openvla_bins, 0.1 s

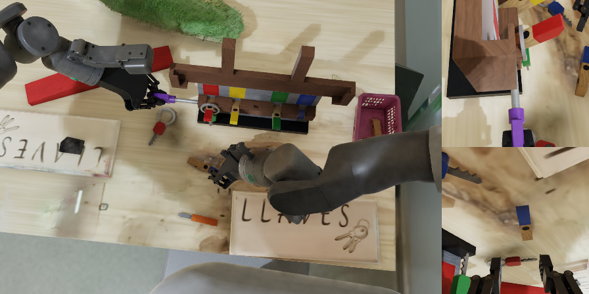R -1 33 787, -42 -2 91, -55 80 -24, 37. L -119 -97 803, 71 27 65, -12 96 -27, 10. Camera 841, 0 -27 -96

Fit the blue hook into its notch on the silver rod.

127 130 130 131 123 124 131 128 128 128 128 128 128 0
